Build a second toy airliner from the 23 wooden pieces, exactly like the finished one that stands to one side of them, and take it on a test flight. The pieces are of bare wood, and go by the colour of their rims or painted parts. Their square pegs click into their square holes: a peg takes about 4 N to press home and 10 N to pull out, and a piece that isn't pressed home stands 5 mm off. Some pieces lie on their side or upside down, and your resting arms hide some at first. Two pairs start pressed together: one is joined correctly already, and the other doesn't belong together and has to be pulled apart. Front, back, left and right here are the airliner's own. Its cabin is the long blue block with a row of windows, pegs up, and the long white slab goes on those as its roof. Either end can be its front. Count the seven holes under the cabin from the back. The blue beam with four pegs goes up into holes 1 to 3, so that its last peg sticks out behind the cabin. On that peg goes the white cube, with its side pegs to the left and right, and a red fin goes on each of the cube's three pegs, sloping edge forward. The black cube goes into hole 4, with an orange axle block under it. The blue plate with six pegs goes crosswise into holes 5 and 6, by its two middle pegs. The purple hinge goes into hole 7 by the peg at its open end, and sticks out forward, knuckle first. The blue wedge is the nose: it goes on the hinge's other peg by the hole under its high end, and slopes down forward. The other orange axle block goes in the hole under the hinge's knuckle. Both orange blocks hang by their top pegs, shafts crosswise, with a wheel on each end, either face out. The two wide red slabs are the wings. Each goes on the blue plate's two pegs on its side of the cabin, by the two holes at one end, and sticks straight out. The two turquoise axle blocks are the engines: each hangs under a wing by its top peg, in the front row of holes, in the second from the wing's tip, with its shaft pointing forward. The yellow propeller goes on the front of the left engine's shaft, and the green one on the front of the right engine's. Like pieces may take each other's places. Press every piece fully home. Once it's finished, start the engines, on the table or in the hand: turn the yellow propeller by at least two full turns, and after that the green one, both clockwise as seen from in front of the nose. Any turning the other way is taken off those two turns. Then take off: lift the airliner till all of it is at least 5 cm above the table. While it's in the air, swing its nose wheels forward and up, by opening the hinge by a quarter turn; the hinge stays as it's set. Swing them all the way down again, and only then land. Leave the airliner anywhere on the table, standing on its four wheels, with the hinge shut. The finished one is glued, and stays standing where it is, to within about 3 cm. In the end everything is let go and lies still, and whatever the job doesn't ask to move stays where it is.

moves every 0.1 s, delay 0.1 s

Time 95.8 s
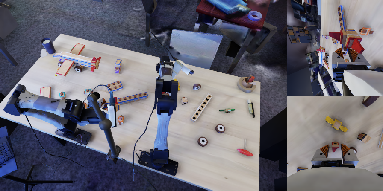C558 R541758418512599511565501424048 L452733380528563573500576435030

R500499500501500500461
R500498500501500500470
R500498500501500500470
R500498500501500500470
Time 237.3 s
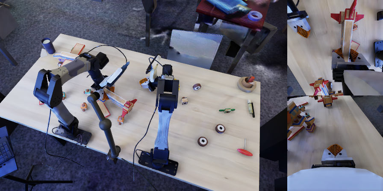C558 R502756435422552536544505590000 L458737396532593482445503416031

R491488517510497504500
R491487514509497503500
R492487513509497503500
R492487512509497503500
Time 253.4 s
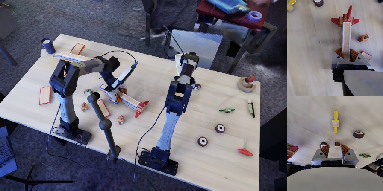C558 R565745408500600497598500520056 L475750401544585471447498415031

R510513484488504498500
R509512485489504498500
R509512485489504498500
R510512485490504498500
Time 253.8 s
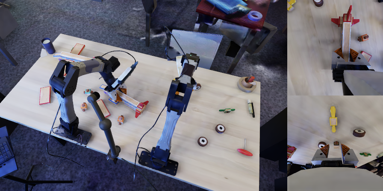C558 R567747407502600491598500518056 L475750401544585471447498415031

R508509486491503499500
R507507487492503499500
R505505488493502500500
R504505489494502500500
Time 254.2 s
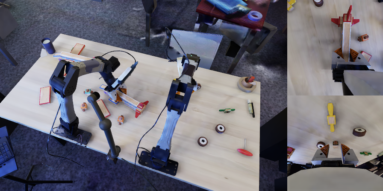C558 R569748406503599488599499516056 L475750401544585471447498415031

R503506489494502500500
R503506489494501500500
R503506491495501500500
R502504493496501500500
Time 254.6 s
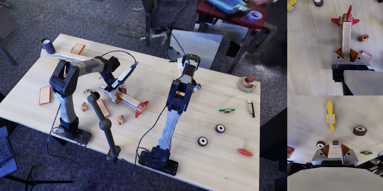C558 R569749404502599485599500516056 L475750401544585471447498415031

R501501497
hold
hold
hold
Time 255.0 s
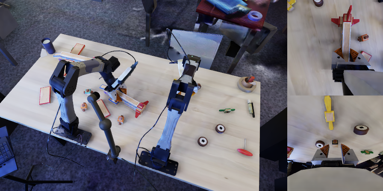C558 R570750403503598483599500515056 L475750401544585471447498415031

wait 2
R500506499
R501511498
R501514497
R501514497
R502511499
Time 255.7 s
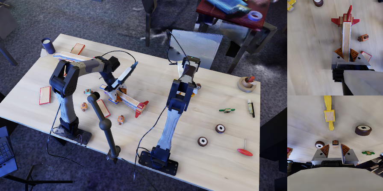C558 R569752402502598481599501515056 L475750401544585471447498415031

R503510501
R503509501
R503508501
R502507500
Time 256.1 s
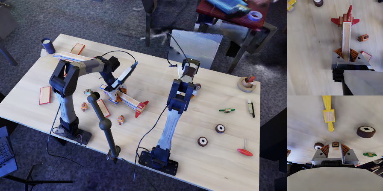C558 R570756401502598481599501514056 L475750401544585471447498415031

R502504500
R502501501
R502499501
hold
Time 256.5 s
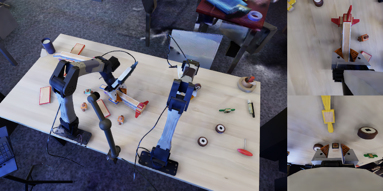C558 R570758401502598481599501514056 L475750401544585471447498415031

hold
hold
R501497500
R501495501
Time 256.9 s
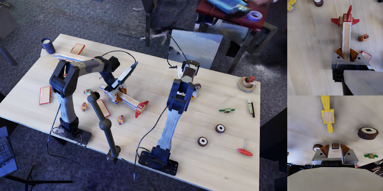C558 R570759401502598481599501514056 L475750401544585471447498415031

R500494502
R500494501
R500494501
R500496501
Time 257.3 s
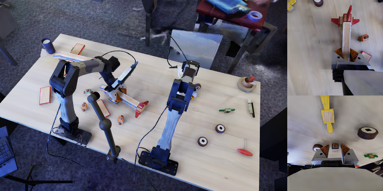C558 R570758401502598482599500514056 L475750401544585471447498415031

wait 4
R500502499
R500503499499501501500
R500503499
R501502499
R500502499
R500502499
R500502499
R500502499
R500502500
R499502500
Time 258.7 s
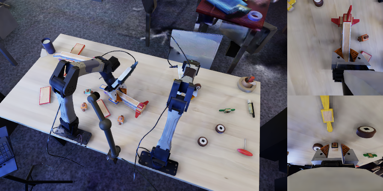C558 R571757401502598483599500514056 L475750401544585471447498415031

R499503501
R499504500
R499504500
R499504500
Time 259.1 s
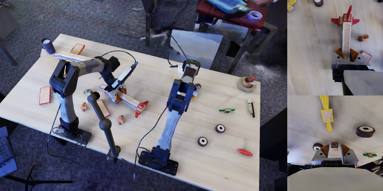C558 R571757401502598483599500514056 L475750401544585471447498415031

R499503500
R499502500
hold
hold
